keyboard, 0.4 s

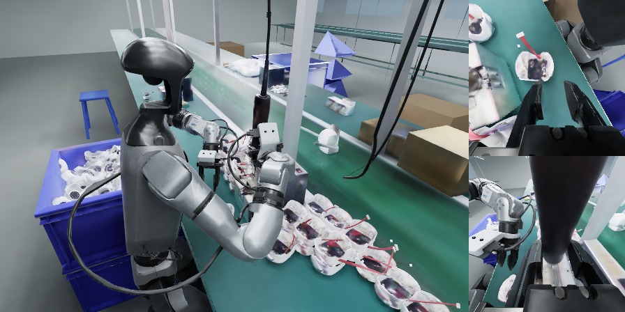R 64 367 682, -23 22 95, 97 3 23, 35. L -79 496 672, -4 80 -60, -100 -1 5, 31. Camera 583, 0 50 87, 100 0 0

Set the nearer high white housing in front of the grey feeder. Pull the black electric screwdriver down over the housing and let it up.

R> x15 L> a1 f3 s5 i1 q1 j1
